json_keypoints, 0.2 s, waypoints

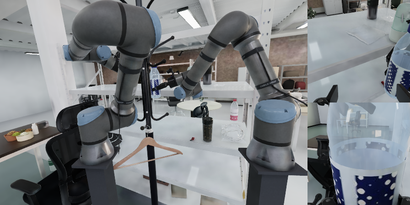R 429 140 465, 6 95 -30, 100 -6 0, 70. L 436 274 569, 59 -64 -49, -73 -68 0, 87. Camera -565 -1 588, 97 14 -21, 13 -99 -7
{"right": {"points": [421.7, 25.7, 501.3, 383.6, 142.6, 464.9, 473.7, 137.0, 464.8]}, "left": {"points": [365.2, 350.6, 627.9, 396.7, 237.4, 569.0, 475.3, 310.1, 568.6]}}

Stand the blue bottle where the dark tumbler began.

{"right": {"points": [417.5, 0.2, 507.4, 404.6, 116.9, 472.0, 454.5, 111.6, 471.9]}, "left": {"points": [363.2, 352.8, 625.7, 394.9, 239.9, 566.6, 473.3, 312.4, 566.6]}}
